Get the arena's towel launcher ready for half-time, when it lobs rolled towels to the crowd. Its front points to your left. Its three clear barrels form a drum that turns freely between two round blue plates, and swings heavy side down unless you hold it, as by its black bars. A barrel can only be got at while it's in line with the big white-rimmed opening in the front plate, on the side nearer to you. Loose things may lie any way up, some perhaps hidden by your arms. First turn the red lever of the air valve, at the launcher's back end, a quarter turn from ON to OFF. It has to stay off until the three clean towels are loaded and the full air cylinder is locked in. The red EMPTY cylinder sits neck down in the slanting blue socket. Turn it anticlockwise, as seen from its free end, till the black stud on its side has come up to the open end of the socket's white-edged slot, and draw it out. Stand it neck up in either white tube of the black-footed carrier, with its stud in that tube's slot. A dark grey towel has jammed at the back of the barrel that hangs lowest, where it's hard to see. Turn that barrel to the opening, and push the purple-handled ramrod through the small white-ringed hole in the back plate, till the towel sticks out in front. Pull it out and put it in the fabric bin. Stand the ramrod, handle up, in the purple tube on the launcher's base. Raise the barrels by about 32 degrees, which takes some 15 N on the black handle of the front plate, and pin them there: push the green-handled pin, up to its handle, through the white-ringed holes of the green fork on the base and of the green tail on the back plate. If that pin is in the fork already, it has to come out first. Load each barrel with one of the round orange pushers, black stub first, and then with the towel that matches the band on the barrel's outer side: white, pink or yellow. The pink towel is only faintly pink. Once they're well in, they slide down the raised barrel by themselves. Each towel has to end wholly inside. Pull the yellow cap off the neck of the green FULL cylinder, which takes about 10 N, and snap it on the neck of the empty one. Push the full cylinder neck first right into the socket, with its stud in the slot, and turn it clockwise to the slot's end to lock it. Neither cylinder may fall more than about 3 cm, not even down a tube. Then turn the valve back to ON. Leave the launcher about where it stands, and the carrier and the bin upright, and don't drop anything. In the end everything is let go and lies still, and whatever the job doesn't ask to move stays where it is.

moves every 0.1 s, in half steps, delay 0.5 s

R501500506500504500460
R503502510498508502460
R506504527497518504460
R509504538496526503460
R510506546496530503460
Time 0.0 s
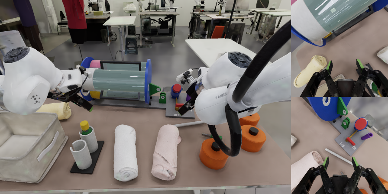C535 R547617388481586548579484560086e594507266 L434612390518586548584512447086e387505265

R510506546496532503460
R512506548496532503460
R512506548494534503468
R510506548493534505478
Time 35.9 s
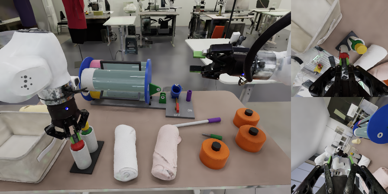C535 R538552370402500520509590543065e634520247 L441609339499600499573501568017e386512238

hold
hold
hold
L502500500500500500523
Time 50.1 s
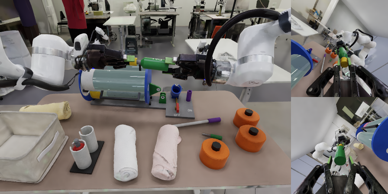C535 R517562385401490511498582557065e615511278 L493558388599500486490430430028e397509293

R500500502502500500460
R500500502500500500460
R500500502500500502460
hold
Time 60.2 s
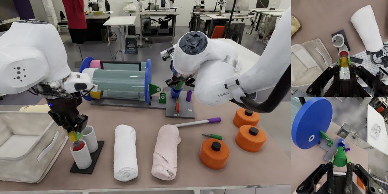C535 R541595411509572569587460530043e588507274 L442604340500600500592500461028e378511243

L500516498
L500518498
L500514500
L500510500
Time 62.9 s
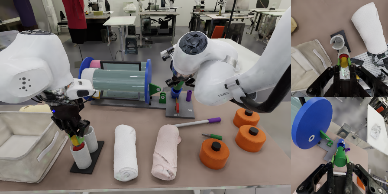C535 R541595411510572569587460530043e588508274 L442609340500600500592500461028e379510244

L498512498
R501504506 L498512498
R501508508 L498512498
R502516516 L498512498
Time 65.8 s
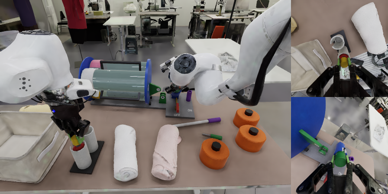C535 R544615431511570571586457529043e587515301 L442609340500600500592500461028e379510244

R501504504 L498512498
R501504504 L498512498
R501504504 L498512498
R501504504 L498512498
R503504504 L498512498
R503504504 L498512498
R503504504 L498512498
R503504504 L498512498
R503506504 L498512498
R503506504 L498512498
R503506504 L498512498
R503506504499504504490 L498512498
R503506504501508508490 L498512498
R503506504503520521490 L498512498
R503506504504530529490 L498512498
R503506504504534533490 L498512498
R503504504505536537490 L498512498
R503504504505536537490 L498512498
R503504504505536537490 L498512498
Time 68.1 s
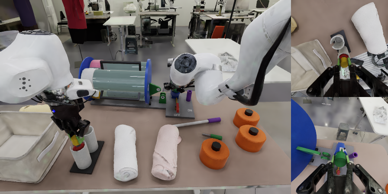C535 R544615431511570571599487498043e587515301 L442609340500600500592500461028e379510244

R500506502505536537490 L498512498
R500506502505536537490 L498512498
R499506504505534535490 L498512498
R499504504504532533490 L498512498
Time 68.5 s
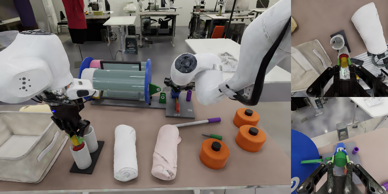C535 R544615431511570571594516469043e587515301 L442609340500600500592500461028e379510244

R499504504503522523490 L498512498
R499504504502512514490 L498512498
R499504504501506506490 L498512498
R500506502 L498512498
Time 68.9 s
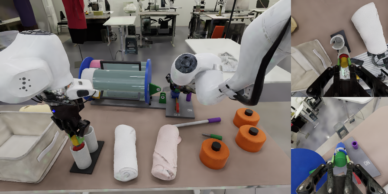C535 R544615431511570571574542447043e587515301 L442609340500600500592500461028e379510244

R500506502 L498512498
R500506502 L498512498
R500506502 L498512498
R500506502 L498512498
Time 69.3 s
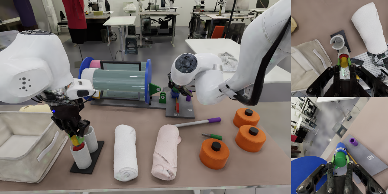C535 R544615431511570571559553439043e587515301 L442609340500600500592500461028e379510244

R500504502 L498512498
R500506502 L498512498
R500506502 L498512498
R500504502 L498512498
R500504502 L498512498
R500506502 L498512498
R500504502 L498512498
R500504502 L498512498
R500504502 L498512498
R500504502500500500522 L498512498
R500504502500500500522 L498512498
R500504502500500500522 L498512498
R500502500498500500515 L498512498
R500498498500500500505 L498512498
L498512498
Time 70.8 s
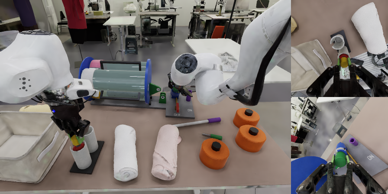C535 R544615431511570571558553438043e587515301 L442609340500600500592500461028e379510244

L498512498
L498512498
L498512498
L498512498
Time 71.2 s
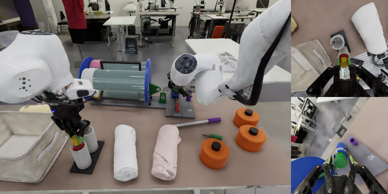C535 R544616432511570570558553438065e587515301 L442609340500600500592500461028e379510244

L498512498
L498512498
R497492492 L498512498
R496484483 L498512498
R496468467 L498512498
R495460459 L498512498
R497466463 L498512498
R498478473 L498512498
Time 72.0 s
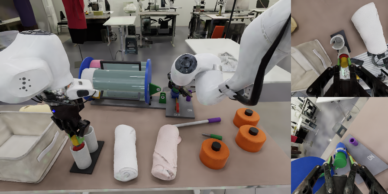C535 R544616432511570571558553438065e587514300 L442609340500600500592500461028e379510244

R499494490 L498512498
L498512498
L498512498
L498512498
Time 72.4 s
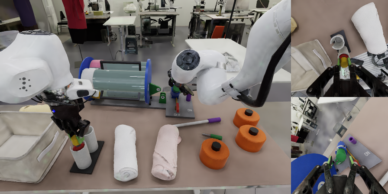C535 R543609425511570571558554439065e587512293 L442609340500600500592500461028e379510244

L498512498
L498512498
L498512498
L498512498
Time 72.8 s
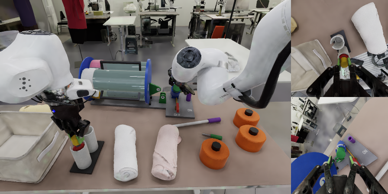C535 R543607423511570571558553438065e588510290 L442609340500600500592500461028e379510244

L498512498
L498512498
L498512498
L498512498
L498512498
R507504495496502501490 L498512498500500500519
R513508490492502503490 L498512498500500500519
R527516477483506508493 L498512498500500500519
R539518467478510513500 L500506498500500498513
R548524458474512515500 L502484498
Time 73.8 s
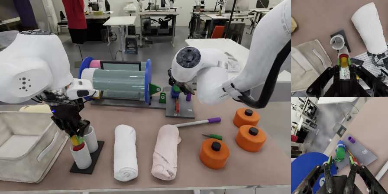C535 R543607423511570571558553438065e588511290 L442609340500600500592500461028e379510244

R550524456472512514500 L498472498
R546524460472510514500 L498448500
R541520465476510513500 L500434502
R530516472483508510500 L499442504
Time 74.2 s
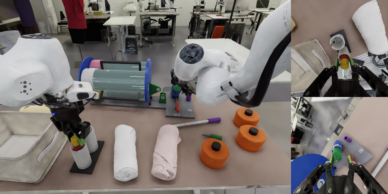C535 R547610420511576564553550431055e588510289 L442611340500600500592500462045e379510244

R530516472483506508500 L504450517506498501460
R534516470480508511500 L510450532512496502460
R534514472481508509500 L510448532512496502460
R530512476483508510500 L515460540514494502465
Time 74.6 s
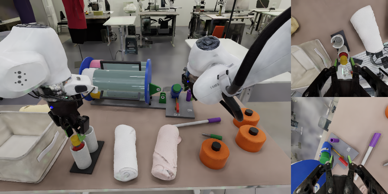C535 R557615412508588546541540418055e590509284 L443604340502600500592499462047e378511242

R528514473481508509500 L521472555518492500475
R534514472481508509500 L526474562520492499485
R536514475481508509500 L526480562520492499495
R534516474483508510500 L524484564522492501500
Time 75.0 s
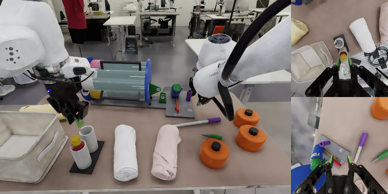C535 R565619407504594533533530411055e591509283 L445592345502600506593501463029e378511242

R533518476482508512500 L528492564522492501500
R531516478483508510500 L527494566522492499500
R529514480483508508500 L525498568522490499500
R529512480483508508500 L527502566524490501500
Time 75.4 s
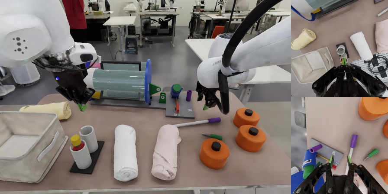C535 R571623401499598519526519405055e592509283 L449585356502598519595504468000e382510244

R520510485489506507500 L529502569524492501500
R515504492494502503500 L529502569524492499500
R507504493496502501500 L525504566522490499500
R506502497 L524520560520492501500
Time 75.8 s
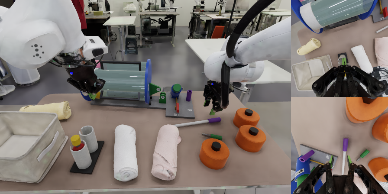C535 R578626395492600506519507402055e593509285 L455583369501594535597508475000e387508249

R506500501 L523534556518492500500
L518536547516494500500
L515544536514496500500
L512552530512496500500
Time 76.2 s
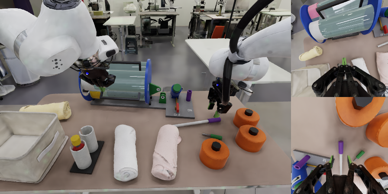C535 R582628392488599499515500401055e594509286 L461584383499587550598510483000e394507256

L512564530510496499500
L512564534510496499500
L514560534512496500500
L514558530512496500500
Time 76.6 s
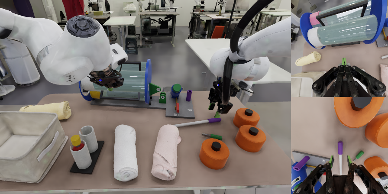C535 R582628392488599498515500401055e594509287 L466591393497580560599512489000e400506265

L507536521508498499500
L506528519506498501500
L504526517506498501500
L508536515506498501500
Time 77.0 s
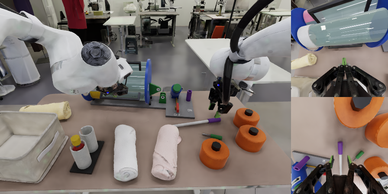C535 R582628392488599498515500401055e594509287 L468604399495576565599512493000e402506277

L506528515
L504518513506498501500
L503514510
L501510506
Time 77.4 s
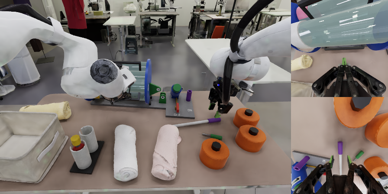C535 R582628392488599498515500401055e594509287 L470612403494572569599512496000e402508288

L499508506
L501508508504500501500
L503514508
L503514508
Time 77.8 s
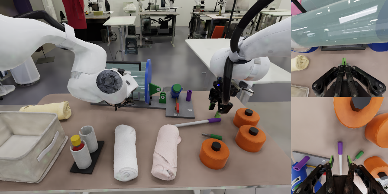C535 R582628392488599498515500401055e594509287 L472618405494570571599512497000e401510296

L501508506
L499502504
hold
hold
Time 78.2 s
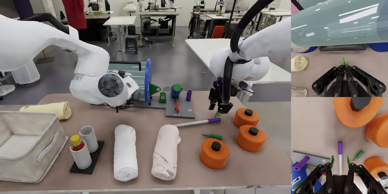C535 R582628392488599498515500401055e594509287 L472620406493569572599512497000e401511298

hold
hold
hold
R498508502 L499504508502498500500
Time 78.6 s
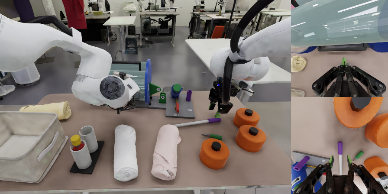C535 R582628392488599498515500401055e594509287 L472621407493569572599512497000e401512301

R498516502 L498508514
R496534503 L498518530
R495544505 L496524542
R493546505 L498526546
R492542503 L501526540502500498500
R494528501 L502514529
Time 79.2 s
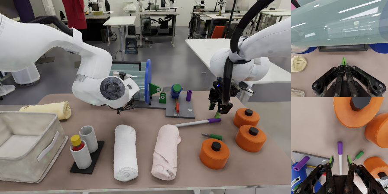C535 R582629392488599498515500401055e594510287 L472622408493568573599513498000e401512302

R496518501 L501506520
R498506502500500502460 L500498512
R498502502500500502460 L501494508
R498502502500500502460 L501488506
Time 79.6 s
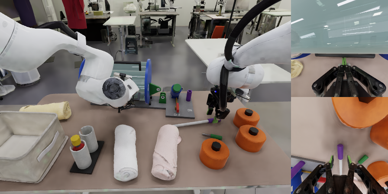C535 R582638392489599498515499401055e594511292 L471627416493568573599512499000e400516310

R498500502500500500460 L499486504
R498500502500500500469 L500476500
R500500502500500500478 L499468494
R500500502500500500478 L499460492
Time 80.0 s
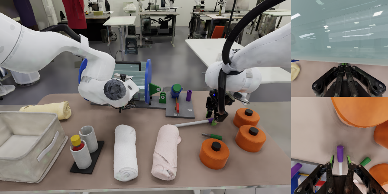C535 R581641392489599498514499401046e593511294 L471629419493568573599512499000e400518313

R500500500500500500478 L499456492
L499452494
L499448494498500500500
L497446496494500501500
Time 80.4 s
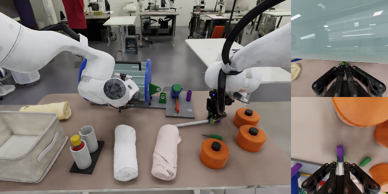C535 R581641392488599498515500401022e593511294 L471627418493568573599512499000e400517312

L497448494490500503500
L499452496486500502500
L500452498484500502500
L499450504484500502500
